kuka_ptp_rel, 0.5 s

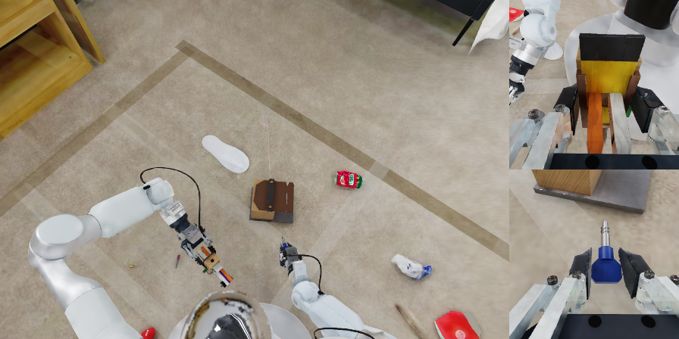R joints -61 50 -23 83 45 4 24, 416 -190 48, 77 16 -62, 21 -98 0, 27. L joints -30 -49 97 -80 -64 -32 80, 287 91 352, -68 -58 -45, -69 72 11, 44. Camera 80 -30 1531, 43 -2 -90, -1 -100 2

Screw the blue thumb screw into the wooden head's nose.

R: PTP_REL {A1 0.26, A2 -0.80, A3 0.14, A4 1.16, A5 -1.31, A6 0.25, A7 0.10}
R: GRIP(0.0)
L: GRIP(0.0)
